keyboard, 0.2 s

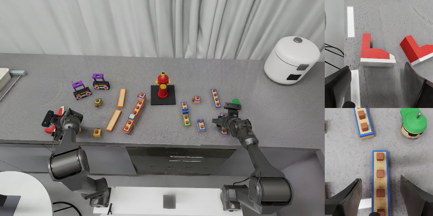R 323 822 467, 7 81 58, 99 2 -15, 58. L -500 828 432, -64 74 20, 22 -7 97, 83. Camera 870, 0 83 55, 100 0 0

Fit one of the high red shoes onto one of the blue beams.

R> f5 w3 k1 x1 L> a4 f3 w2 l1
